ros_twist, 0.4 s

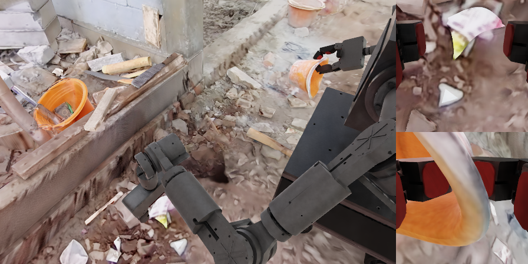R 339 -871 163, 83 -12 -54, 26 -78 57, 2. L 549 436 130, 23 -25 -94, -25 -95 20, 106. Camera 135 823 1058, 37 -61 -70, -84 -54 2

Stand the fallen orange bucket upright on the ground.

right_twist: {linear: {x: 0.106, y: 0.116, z: 0.063}, angular: {x: -0.92, y: 0.60, z: 0.82}}
right_gripper: {position: 0.000}
left_twist: {linear: {x: 0.000, y: 0.000, z: 0.000}, angular: {x: 0.00, y: 0.00, z: 0.00}}
left_gripper: {position: 0.106}
